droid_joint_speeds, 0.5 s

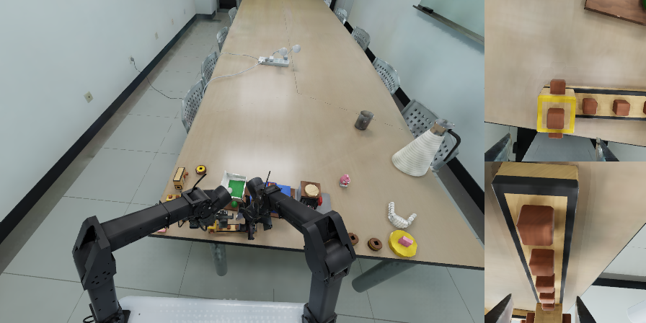R joints 27 107 73 -42 -27 117, 310 -60 46, -3 50 -87, -100 -5 0, 42. L joints -47 108 88 -59 -13 -48, 295 40 83, 26 1 -97, 5 -100 1, 57. Camera -64 -69 820, 67 0 -74, 2 -100 2

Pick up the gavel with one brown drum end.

[0.05, 0.08, -0.05, 0.15, 0.01, 0.05, 0.52, 0.03, 0.05, -0.09, 0.14, 0.00, 0.03, 0.33]
